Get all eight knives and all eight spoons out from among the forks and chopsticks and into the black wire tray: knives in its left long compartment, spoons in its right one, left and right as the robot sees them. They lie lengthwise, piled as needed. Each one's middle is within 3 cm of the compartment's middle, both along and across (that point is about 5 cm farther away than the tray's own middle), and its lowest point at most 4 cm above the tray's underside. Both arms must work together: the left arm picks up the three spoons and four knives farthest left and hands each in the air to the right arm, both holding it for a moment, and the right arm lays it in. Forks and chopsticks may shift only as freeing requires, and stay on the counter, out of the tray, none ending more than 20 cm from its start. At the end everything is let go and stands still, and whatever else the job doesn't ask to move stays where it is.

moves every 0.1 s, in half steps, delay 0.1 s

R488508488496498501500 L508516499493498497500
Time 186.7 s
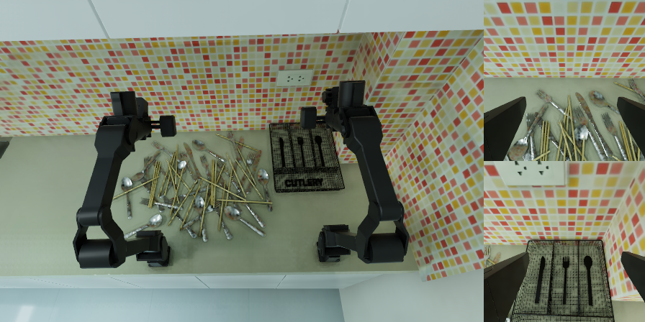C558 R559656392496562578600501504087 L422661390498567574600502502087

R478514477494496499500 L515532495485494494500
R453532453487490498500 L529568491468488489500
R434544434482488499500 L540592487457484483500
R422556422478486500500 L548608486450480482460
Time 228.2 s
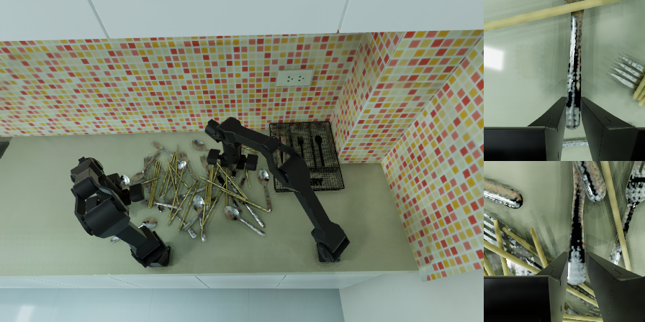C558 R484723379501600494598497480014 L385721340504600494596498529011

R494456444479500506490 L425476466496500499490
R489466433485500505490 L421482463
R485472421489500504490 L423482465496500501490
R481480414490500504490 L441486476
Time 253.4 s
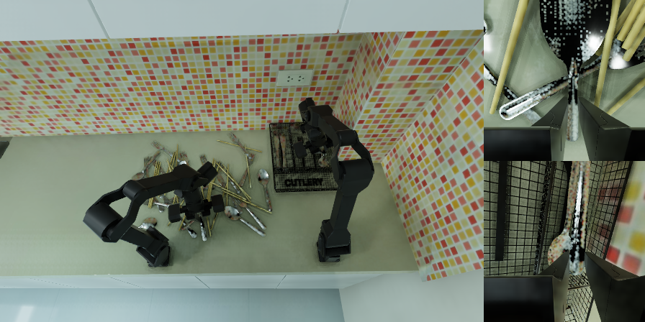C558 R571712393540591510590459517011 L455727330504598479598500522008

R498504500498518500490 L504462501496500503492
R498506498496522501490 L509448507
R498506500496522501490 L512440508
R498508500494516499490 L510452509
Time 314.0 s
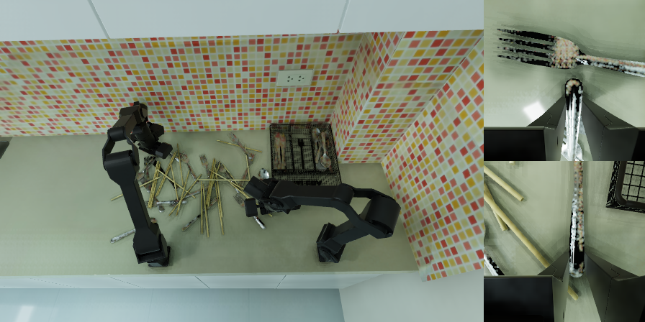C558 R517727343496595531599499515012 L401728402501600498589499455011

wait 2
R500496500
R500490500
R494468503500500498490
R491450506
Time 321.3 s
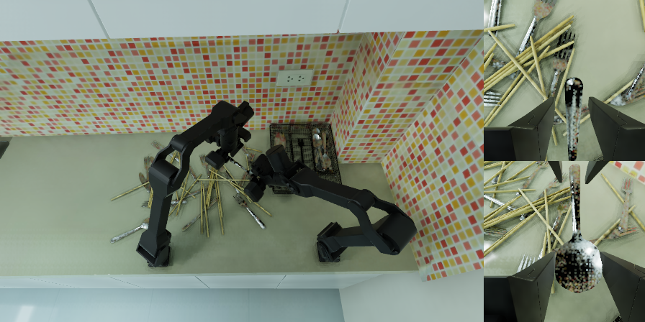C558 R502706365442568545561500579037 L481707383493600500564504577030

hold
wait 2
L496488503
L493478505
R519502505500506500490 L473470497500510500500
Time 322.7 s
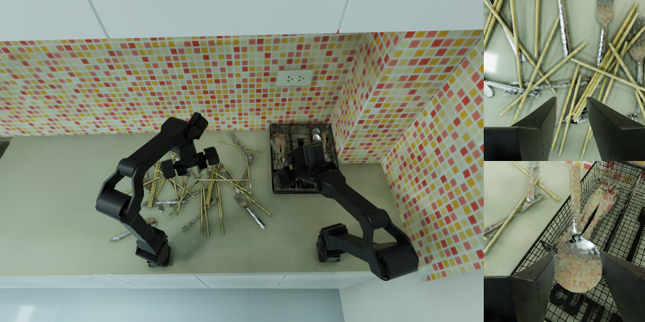C558 R539708376469570564590499544037 L448703363498600500596502529028

R630512535497546496490 L396516427498558498500
R626514537497544496490 L394516427500558498508
R622512538498542498490 L394516425500558498508
R592516539498530498490 L396518425502558498500
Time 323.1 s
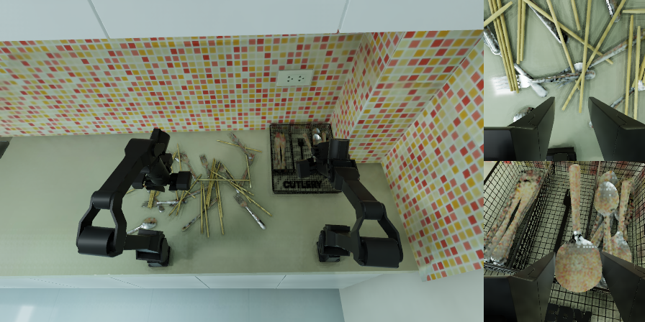C558 R564711383491572568599498514037 L426705348501600499599499489034

R562518540498520498490 L396518425504560497500
R528524532500508500490 L391516433504562497500
R510528523 L384516441506562497500
R500528510 L392516427506560497500
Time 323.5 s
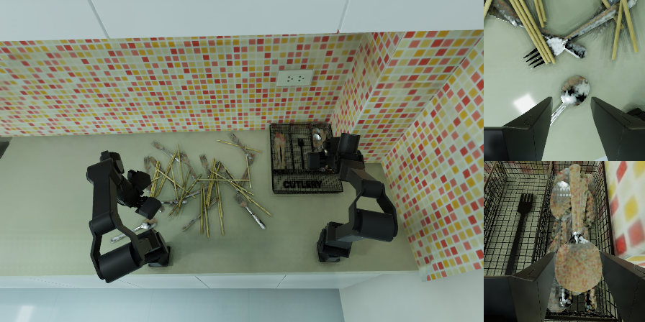C558 R575714389500573568600497502037 L408708335505600500589496454036

R499520506 L402518415506560499500
R500510500498502500514 L407516421504558497500
R500504500500500500509 L407516429504554497500
R499490494500500500509 L427510452504536499500
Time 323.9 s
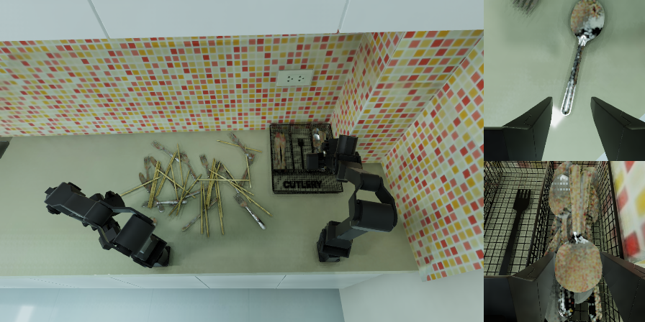C558 R575718391500573568600498502042 L385712318510599504559497419036

R498480486 L452508468502524500500
R492468465 L479504485500510498500
R489458445 L493502495
R489468445
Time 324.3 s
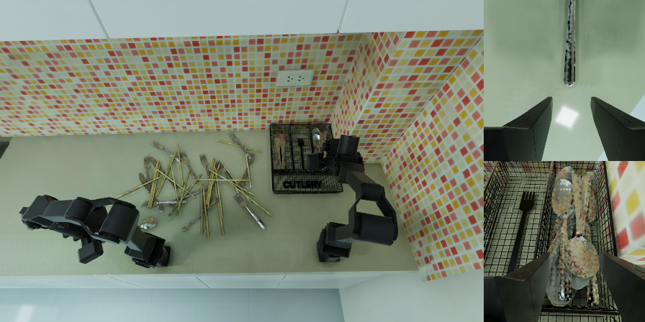C558 R574713386500573569600498502045 L376713313510599505546499411036

R488480455
R492490477
R497498492
hold
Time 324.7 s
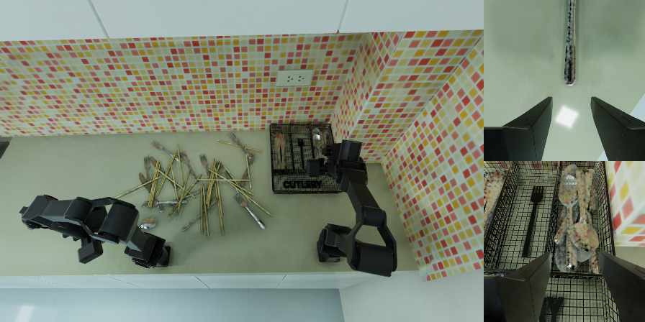C558 R572709379500573568600498502045 L376713313511599504546499411036

hold
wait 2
L509506505499500504494
L517512507497500507494
L533526513496502511493
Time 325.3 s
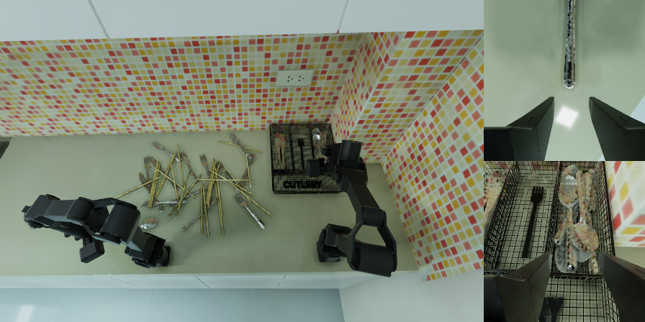C558 R572709379500573568600498502045 L378714313510599504546499411030

L541538515496502515500
L535542512498502511500
L519540507499500506500
L507532503
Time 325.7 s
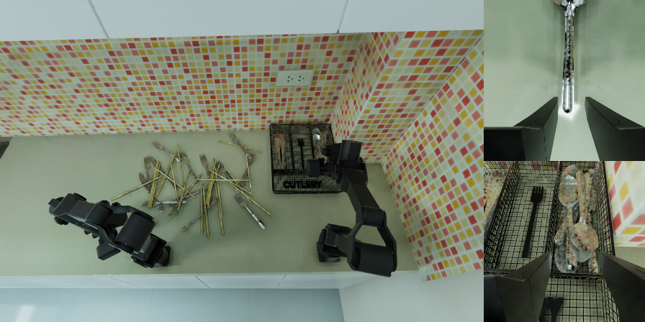C558 R572709379500573568600498502045 L384721316502600501545500411025

L504530501
L500524500
L500520500
L500514500
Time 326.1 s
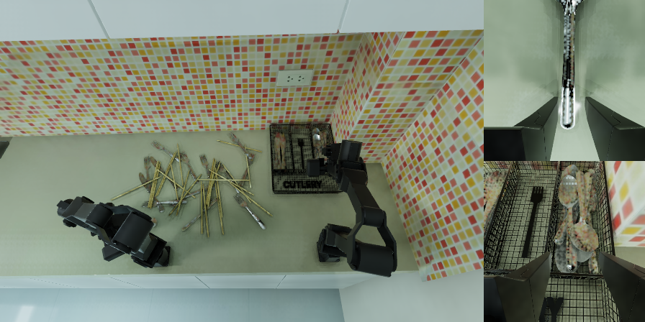C558 R572709379500573568600498502045 L385726316501600501545501411025

L500510500
L500504500500500500494
L500502500500500500494
L502502500500500500487
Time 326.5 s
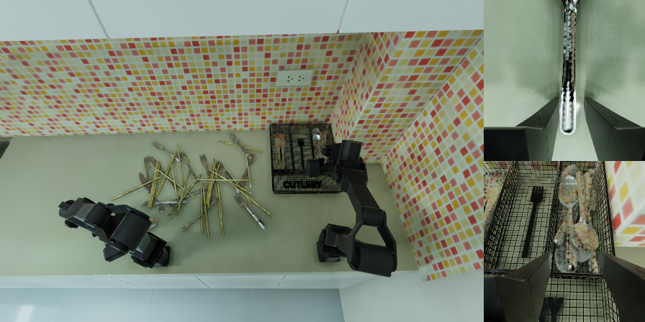C558 R572709379500573568600498502045 L385728316501600501545501411019

L500500500500500500490
L502500500500500498494
L502500500500500500493
L500500500500500500495
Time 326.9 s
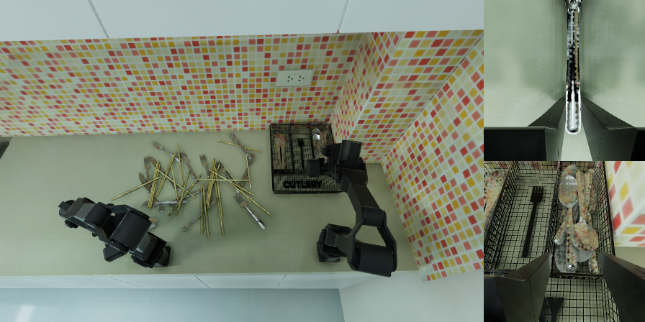C558 R572709379500573568600498502045 L385728316501600501545500411011

L500500500500500500495
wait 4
R485496494500494500500 L500494500
R468496489500486500500 L500488500
R432490479502472502500 L502466510500500498490
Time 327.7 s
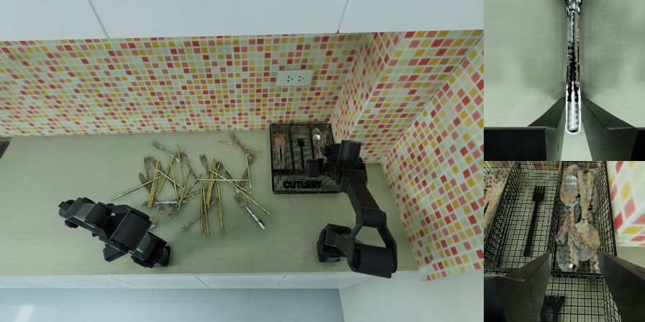C558 R571709378499573568600498504045 L385727316501600501545501411011

R404486470502462502500 L503448518497500496490
R384484463503454504500 L512438536498504498490
R382484461503454504500 L525438549500508500490
R380482462505452503511 L557452561500518502490
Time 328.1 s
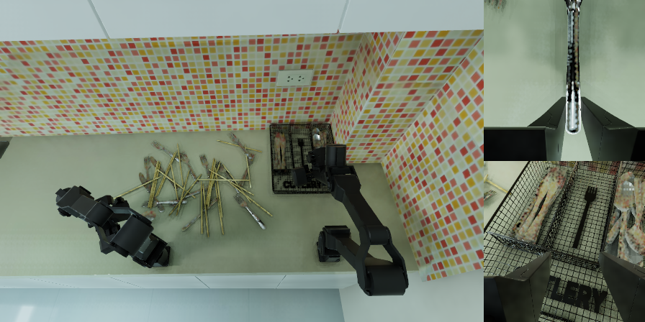C558 R555707373483572567596499526045 L386719319503600499544498410011

R382480461505452503511 L586466566500528502490
R382480461505452503500 L605480569500536502490
R382480461505452503500 L611484570500538502490
R387486469502456502500 L615486569500540502490
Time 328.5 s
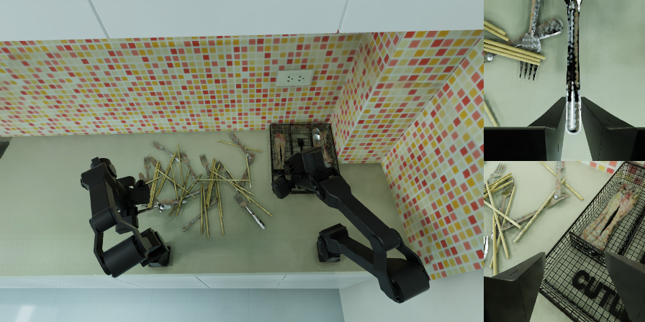C558 R528703364457570557579500561056 L403711334501600498524498403011

R394492474502460502500 L617486569501540504490
R423500487502474502500 L617486569501538504490
R449506497502486502500 L616486571501538504490
R478504504 L616488571500538502490
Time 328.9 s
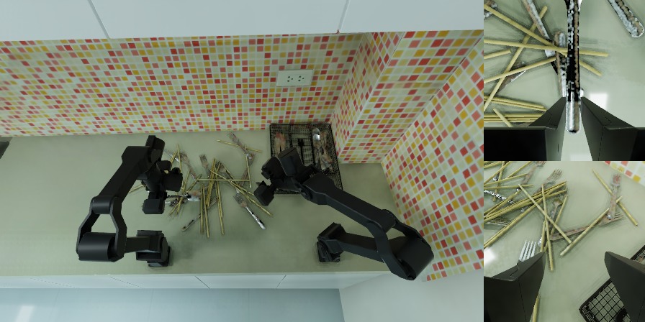C558 R509702360444568546563500578056 L426709348498600498496498400011

R494500501 L618490571500540502490
L618492571500540502490
L618490573502542502490
L618490571502542502490
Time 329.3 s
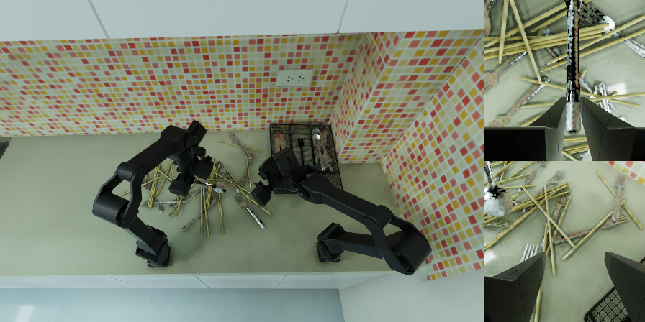C558 R508703360443568546563499578056 L450708362495600499469497405011

L618490571500542502490
L611492568500538502490
L608492565500536502490
L579494547502526502490
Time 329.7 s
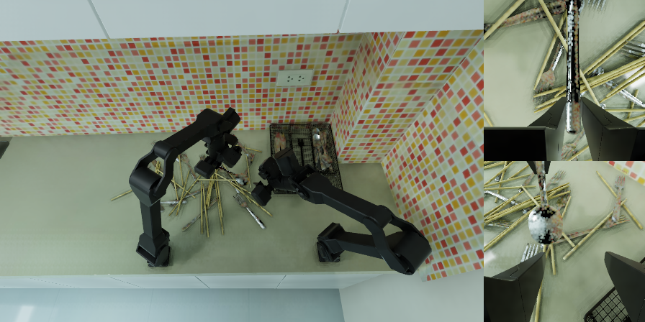C558 R508703360443568546563499578056 L470707375495600500447497416011

L550494532500516502490
L521498515500506502490
L507498505
hold
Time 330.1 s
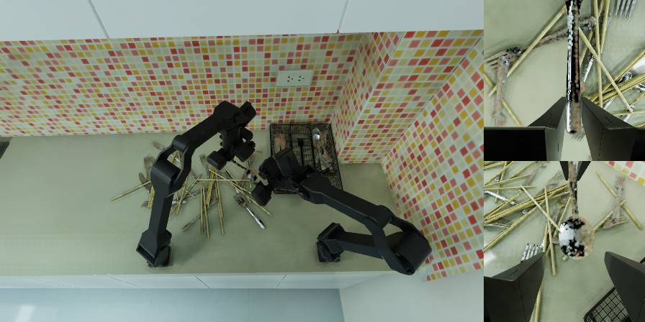C558 R508703360443568546563499578056 L481707382493600501436496423011

hold
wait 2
R495502505
R490502510
R481508518
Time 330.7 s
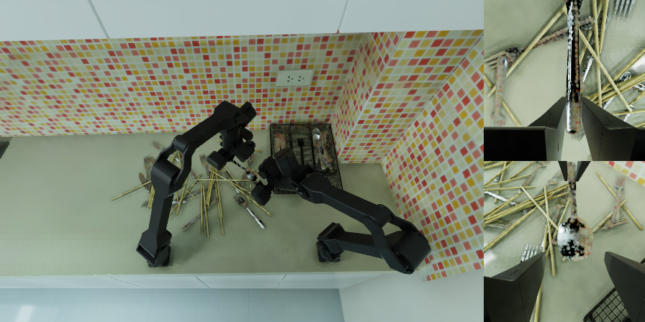C558 R507703361443568546563499578056 L481707382493600501436496423011

R475512522500498500500
R473516523
R475516521
R484514513
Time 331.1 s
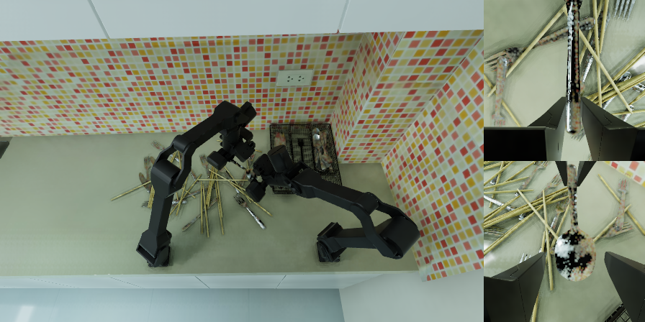C558 R503706365443568546562499579056 L481707382493600501436496423011

R491510508
R494506503498498500460
R498504500498500500460
R500500500500500500460
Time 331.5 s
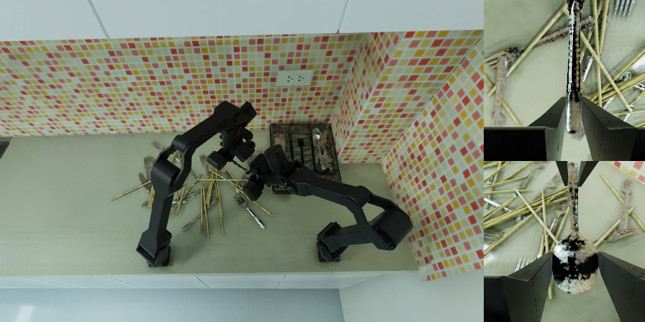C558 R501707367443568546562499579042 L481707382493600501436496423011

R500500500500500500463
R500500500500500500464
R500500500500500500464
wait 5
L500500500500500500518
L500500500500500500518
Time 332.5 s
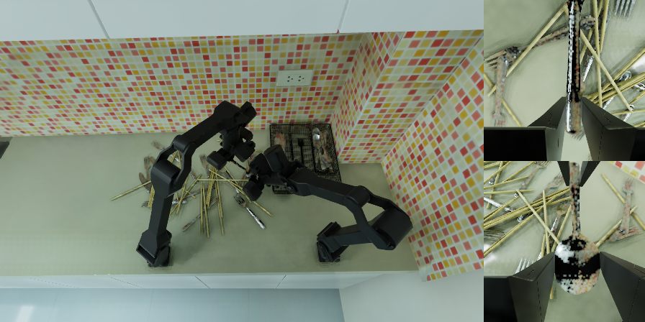C558 R501707366442568545561500579037 L481707383493600501436496423011

L500500500500500500517
hold
hold
hold
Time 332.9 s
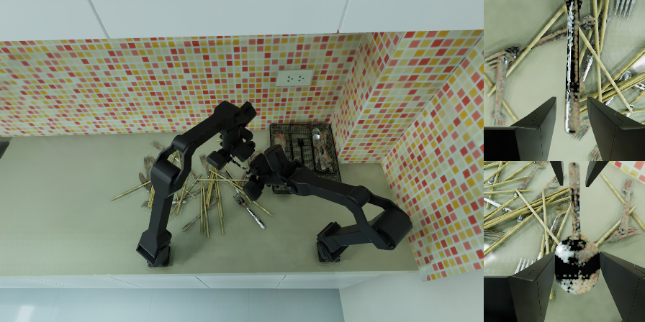C558 R501707366442568545561500579037 L481707383493600501436496423029

hold
L496488503
L493478505
R517502505500506500490 L480472503500484498500
R536502510498514498490 L467470499502468498500
R574504518494530499490 L454486490504438497500
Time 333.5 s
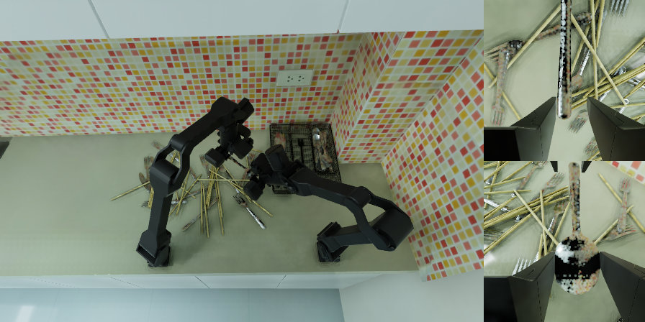C558 R503707367443568546563500577037 L478702383493600501441496419029

R604504527492542499490 L446502481505416495500
R621506532491548497490 L443514475505404495500
R625504533491550497490 L443518475505398495500
R627506533490552500490 L443518473507398495500
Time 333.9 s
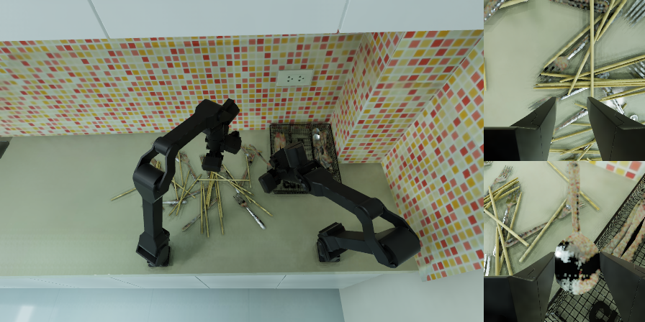C558 R523708373459571557583502556037 L468702379494600501495501400029

R629508533492552499490 L441518474507398495500
R629510533492552499490 L441518474505400495507
R627510533494552499490 L441518474505404495507
R621512534494550499490 L443518475505404495500
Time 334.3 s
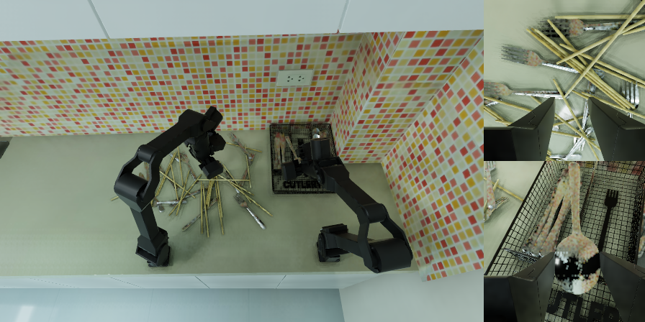C558 R549709379482575564597504523037 L456706374494600502561505421034

R618512535494546499490 L441518476507404495500
R587512536494534499490 L443516475507402495500
R559512537496522501490 L443518473505398493500
R525520528500510500490 L443518475505398493500
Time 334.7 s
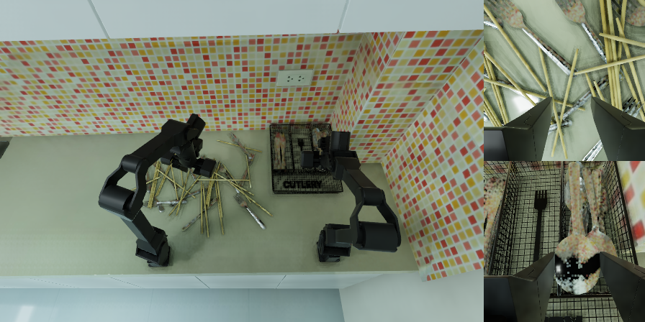C558 R569711386501577563600503494037 L445709369494600503597506477036

R511528518 L441518474507398493500
R500526510 L445516475507404495500
R499520504 L447516477505412495500
R500510502498500500514 L463512484504440497500
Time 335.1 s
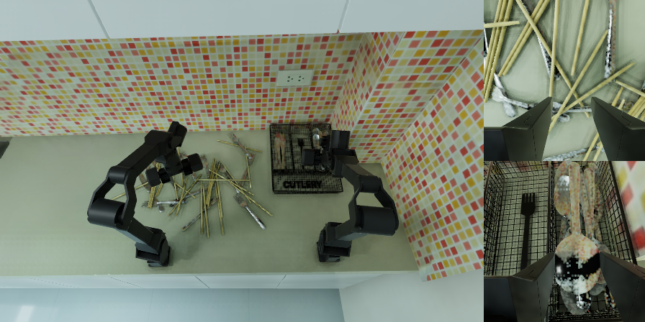C558 R571716390503577564600503492037 L434712364494600503589504545036

R502504500498500500509 L474508490502462498500
R499492494500500500509 L489502496502484498500
R498482488 L496500499
R492468465
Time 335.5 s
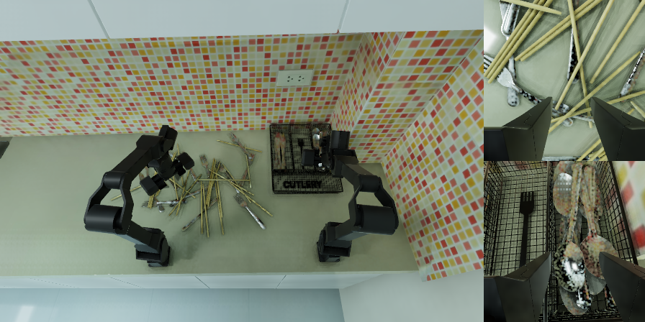C558 R571715389503577563600503491045 L429713362494600503575502566036

R487460447
R487468447
R489480459
R494492479
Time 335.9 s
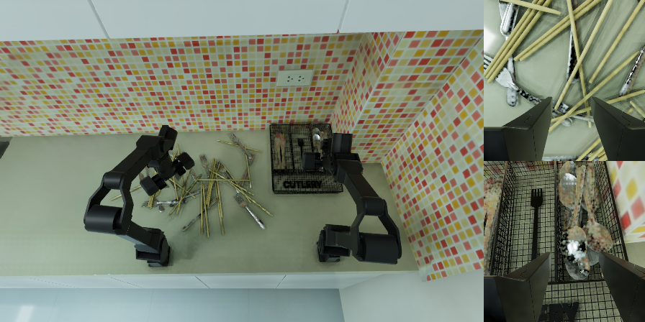C558 R569708381503577563600503492045 L429713362495600504575502566036

R497498492
hold
hold
L492506503498500500494
L483514509496500499494
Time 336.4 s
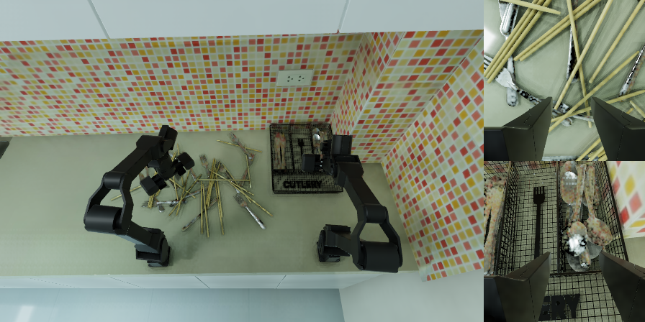C558 R568708379503577563600503492045 L429713362495600503576502566034

L468528516495500495495
L457536522494500491500
L464542516495500493500
L477542510495500495500
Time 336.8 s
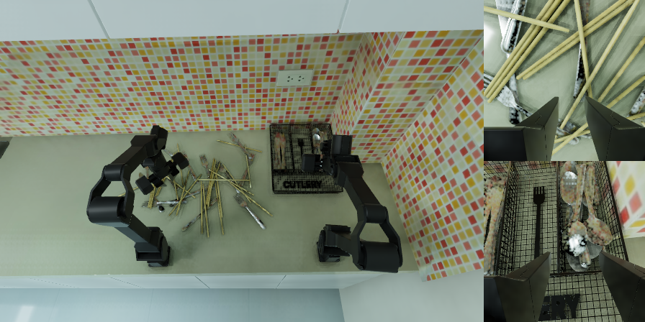C558 R568708379503577563600503492045 L422719365499600500576501566025

L493538505
L496532503
L502522500
L500514498
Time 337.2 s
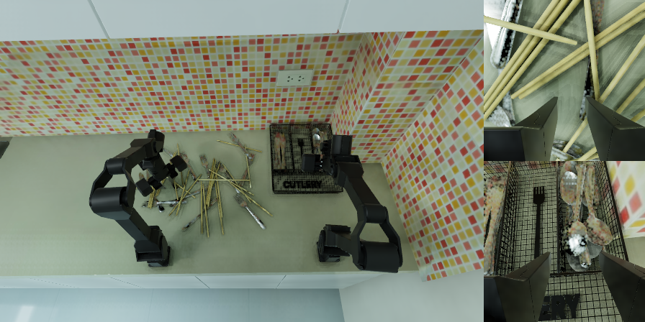C558 R568708379503577563600503491045 L420726366501600499575500566025

L510506509
L519502515
L524500520
L523500518
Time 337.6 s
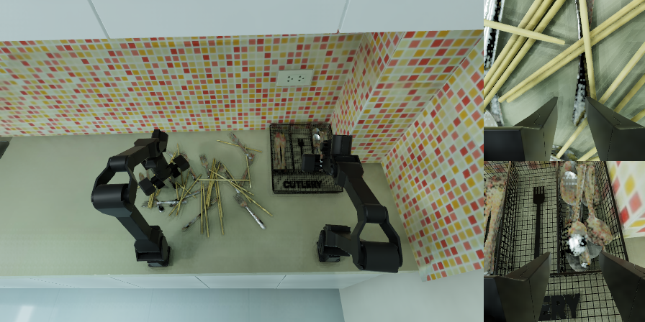C558 R568708379503577563600503491045 L423727368501600499576501565025

L512508508
L498512500
L495510495
L497504496
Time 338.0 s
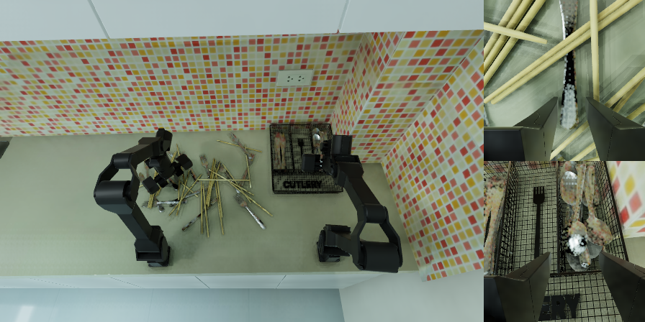C558 R568708379503577563600503491045 L425728369501600499575500566025

L500504498
L500504498
hold
L497504496
L500504498
hold
L500502498500498500494
L500502498500500500494
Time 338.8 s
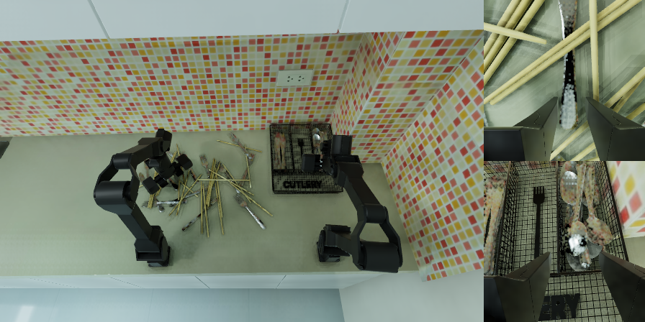C558 R568708379503577563600503491045 L425728369501600499576499566025

L500502498498500500487
L499502496498500500490
L500502498500500500490
L500502498500500500491
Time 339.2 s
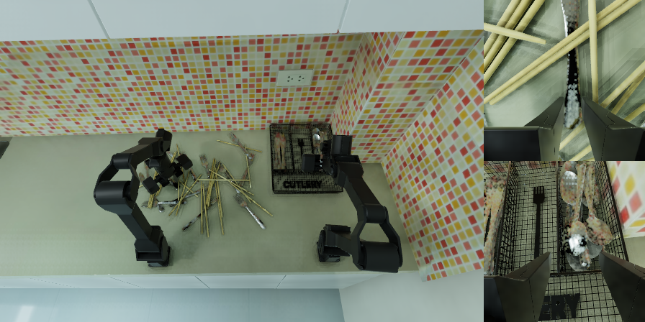C558 R568708379503577563600503491045 L425728369501600499575499566014

L500502498500500500492
L500502498498500500495
L500502498498500500495
hold
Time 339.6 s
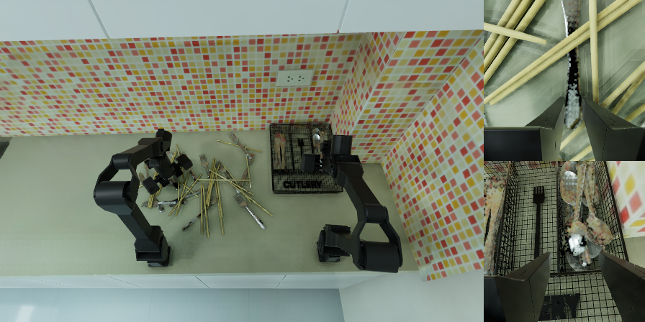C558 R568708379503577563600503491045 L425728369501600499575499566014

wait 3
L500498498
L500494498
L501482496491500495490
L503470495484500491490
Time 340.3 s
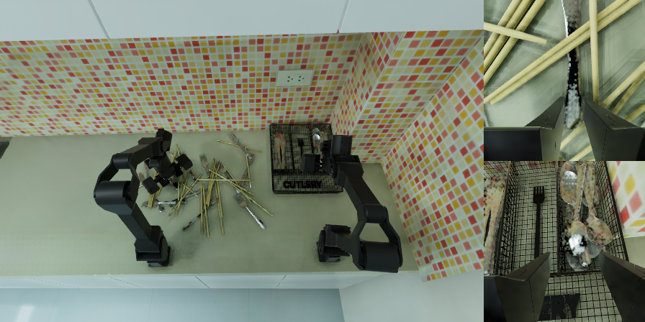C558 R568708379503577563600503491045 L425728369501600498575501566014

L507454493479500483490
L510448490476498480490
L514444487476498478490
L517446483478500479490
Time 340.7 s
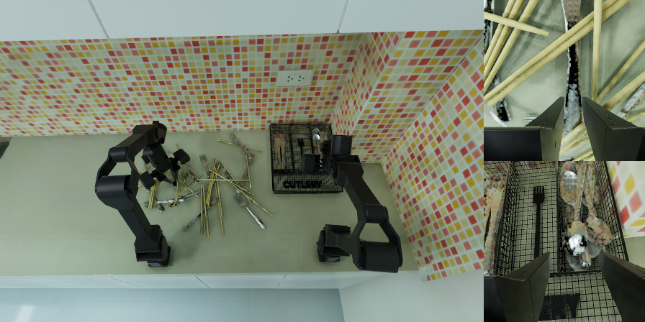C558 R568708379503577563600503491045 L426719367512598483575502566014

L533460466485500484490
L544474452490500490490
L556486438
L561490431
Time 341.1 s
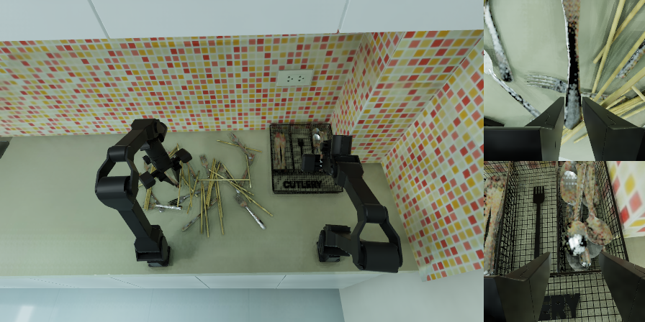C558 R568708379503577563600503491045 L433712360521594472575502566014

L556486434505500503490
L549478443509500505490
L532474464509500507490
L517476481507500507490
